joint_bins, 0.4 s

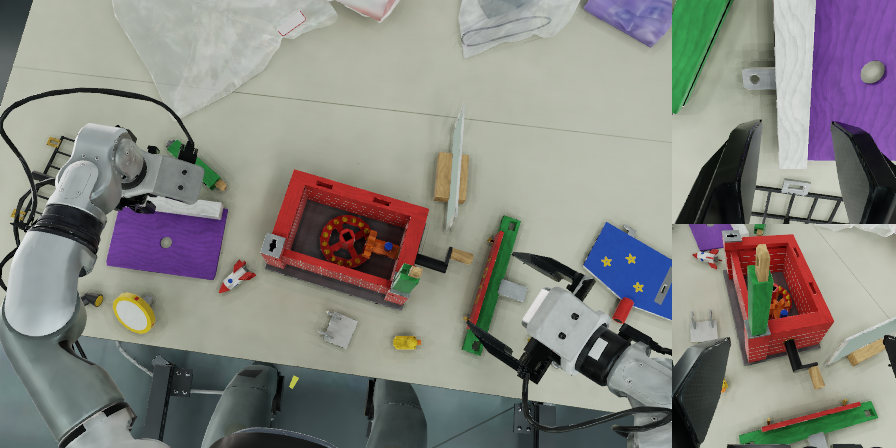R joints 12 -85 -38 -21 61 25 58, 249 -172 219, 44 74 -50, 89 -41 19, 82. L joints -85 65 -86 41 -13 0 -76, 329 274 58, 0 -1 -100, -100 -1 0, 35. Camera 141 -16 837, 24 4 -97, 17 -98 0

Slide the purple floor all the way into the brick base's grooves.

128 128 128 128 128 128 128 255 128 128 128 129 128 127 128 109
